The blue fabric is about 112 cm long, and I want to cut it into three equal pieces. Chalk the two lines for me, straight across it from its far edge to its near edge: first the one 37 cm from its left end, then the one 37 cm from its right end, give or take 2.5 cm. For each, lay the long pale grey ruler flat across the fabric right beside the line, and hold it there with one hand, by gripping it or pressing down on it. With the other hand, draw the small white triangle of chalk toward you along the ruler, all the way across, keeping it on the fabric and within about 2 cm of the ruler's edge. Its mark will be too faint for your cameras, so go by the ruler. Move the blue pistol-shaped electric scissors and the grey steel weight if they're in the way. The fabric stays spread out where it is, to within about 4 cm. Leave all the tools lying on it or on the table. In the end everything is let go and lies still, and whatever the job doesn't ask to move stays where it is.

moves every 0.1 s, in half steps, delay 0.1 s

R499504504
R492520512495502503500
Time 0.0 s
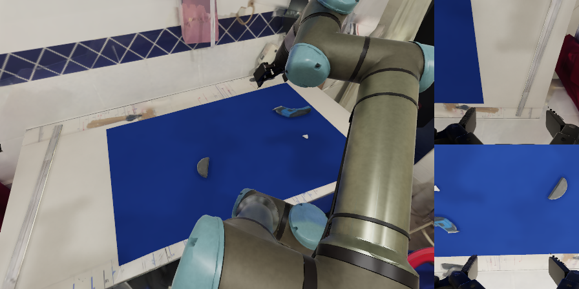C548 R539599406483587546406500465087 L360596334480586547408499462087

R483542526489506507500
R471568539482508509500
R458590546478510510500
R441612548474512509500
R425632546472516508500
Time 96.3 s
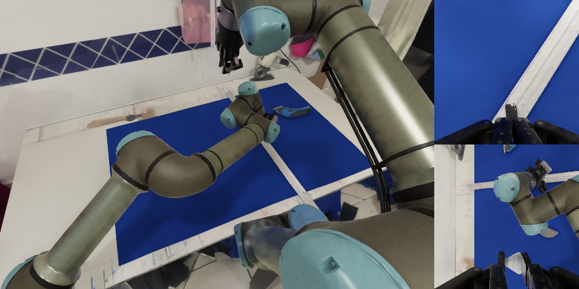C548 R503585406489591540534541416023 L556699432538592494445518418000

L501496504499496496500
L500496506499496496500
L499498504499496496500
L498496506499494496500
L498498506499494497500
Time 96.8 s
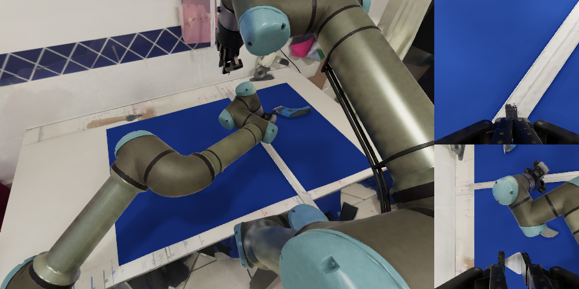C548 R503585406489591540534541416023 L556700434541591495449518416000

L500494506499494497500
L498494506499496496500
L498500506497496495500
L498498506497496495500
L500496506499494497500
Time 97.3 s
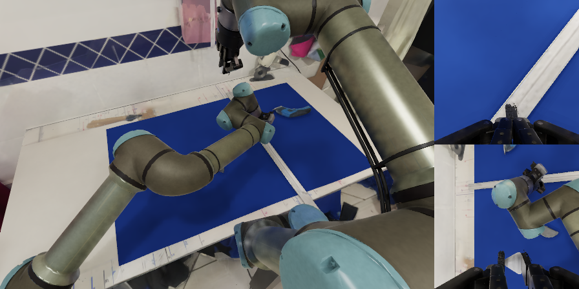C548 R503585406489591540534541416023 L555699435544590496453519414000

L499504504
L499502504499496497500
L501498504499496496500
L498500506497494495500
L498502506499494497500
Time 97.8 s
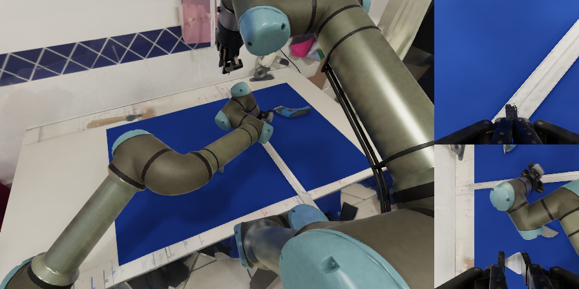C548 R503585406489591540534541416023 L555699436546589496457519412000

L498498506499494497500
L499500504499494497500
L499500504497496497500
L498498506499496496500
L500498506499496496500
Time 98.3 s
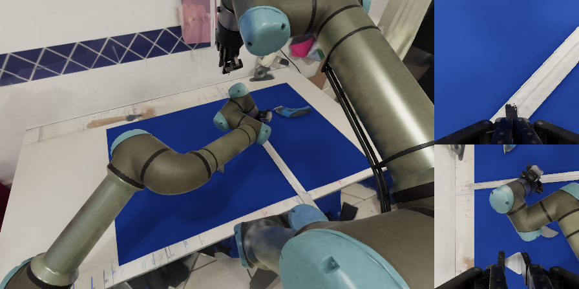C548 R503585406489591540534541416023 L555699437548588497461518410000

L498504506499494497500
L500496506499494497500
L498498506499496496500
L499502504499496496500
L499500504499496496500
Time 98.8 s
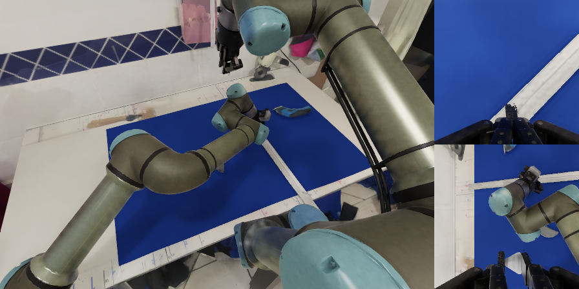C548 R503585406489591540534541416023 L554699438551586498465519408000

L499498504499494497500
L498498506497494497500
L498496506497494497500
L500496506499496496500
L498502506499496496500
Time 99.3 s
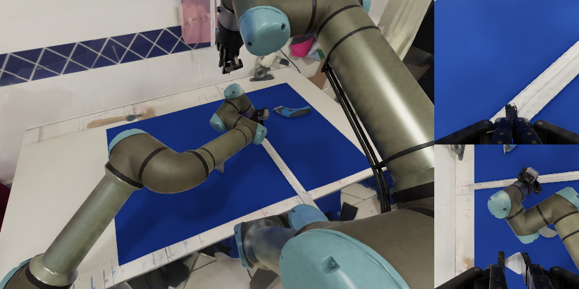C548 R503585406489591540534541416023 L554699440553585499470518406000

L498502506499494497500
L498502506499494497500
L499504504499494497500
L499502502
L497502503497496497500
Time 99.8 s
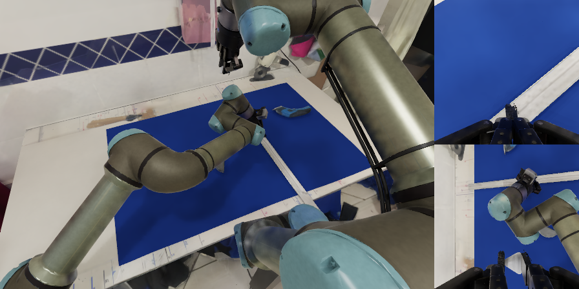C548 R503585406489591540534541416023 L554699441555583501474518405000

L499502504497496497500
L498502506497494495500
L498502506499494497500
L498502506499494497500
L498502506
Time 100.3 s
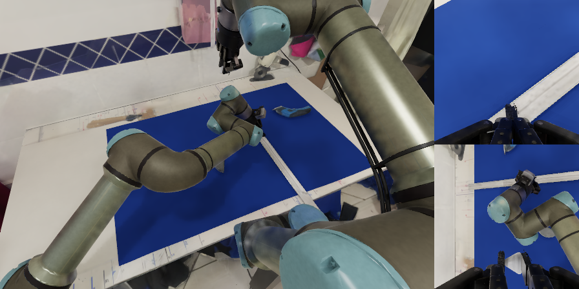C548 R503585406489591540534541416023 L553699442557582502478517404000

L498502506499496496500
L499504504499496496500
L499504504497494495500
L499502504497494497500
L496504505497494497500
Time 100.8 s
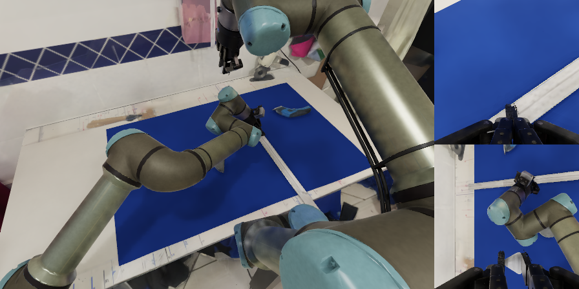C548 R503585406489591540534541416023 L553699443560580503482517403000

L499504504
L499506504499496497500
L499504504499496497500
L498502506499494496500
L496504505499494497500
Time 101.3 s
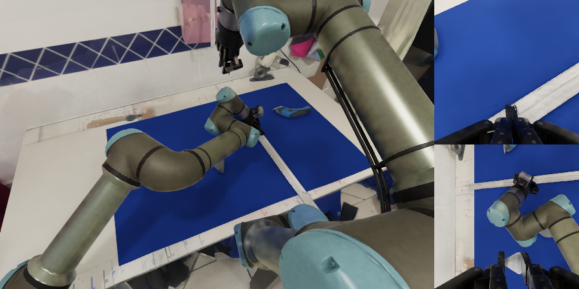C548 R503585406489591540534541416023 L552699444561579505486516402000

L499504504497494497500
L499504504
L499504504499496497500
L498502506499496496500
L498502506499494496500
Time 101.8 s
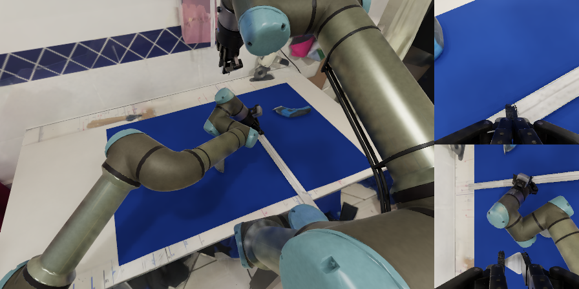C548 R503585406489591540534541416023 L552699445563578506490515402000

L498500506497494495500
L499506504497494497500
L497504503
L497506503499496497500
L498504506499496497500
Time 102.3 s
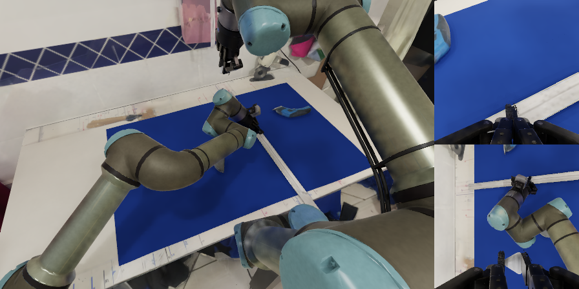C548 R503585406489591540534542416023 L551699446565576507495514401000

L498504506499494497500
L498504506499494497500
L498502506499494497500
L498500506499496497500
L499502504497496497500
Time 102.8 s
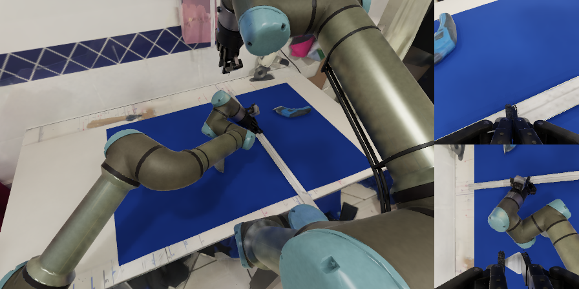C548 R503585406489591540534542416023 L551699448566575510499514401000

L499502504497496495500
L498502506499494496500
L498504506499494496500
L498506506499494497500
L499504504
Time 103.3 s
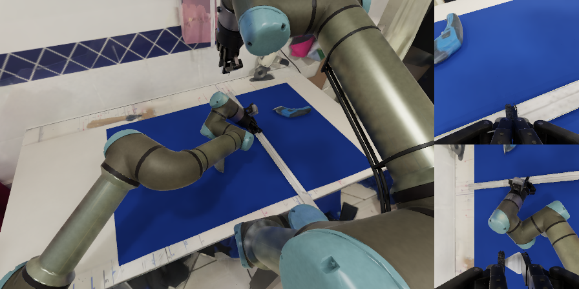C548 R503585406489591540534542416023 L550699449568572512504512401000

L499504504499496497500
L498504506499496497500
L498504506497494497500
L497504503497494497500
L498500506497494495500
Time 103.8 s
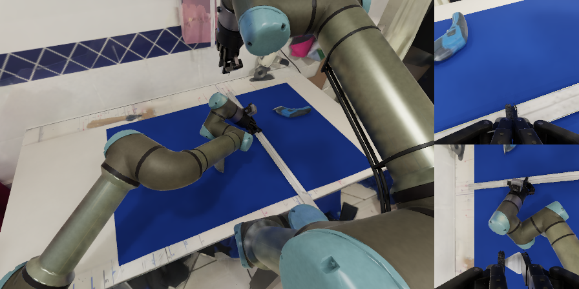C548 R503585406489591540534542416023 L550699450569571513507511401000

L499504504499496497500
L498502506499496497500
L498502506499494497500
L498502506499494496500
L499506504499494497500
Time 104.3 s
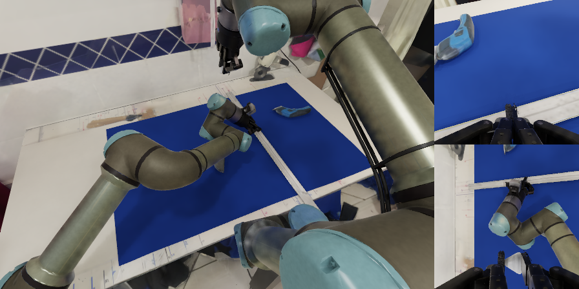C548 R503585406489591540534542416023 L550698451570569515512510401000

L499506504499496497500
L499506504497496497500
L499506504
L498502506499496497500
L498502506499494497500
